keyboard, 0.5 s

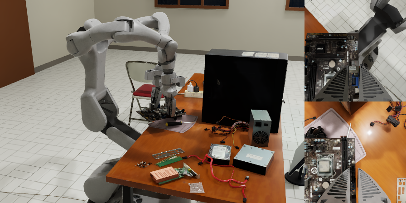R 105 699 1719, 7 100 4, 47 0 -89, 21. L 12 694 1843, -19 98 -10, -46 0 89, 28. Camera 807, 0 34 94, 100 0 0

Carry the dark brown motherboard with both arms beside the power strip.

R> a3 r38 s28 l1 L> d32 r2 w44 e5 x28
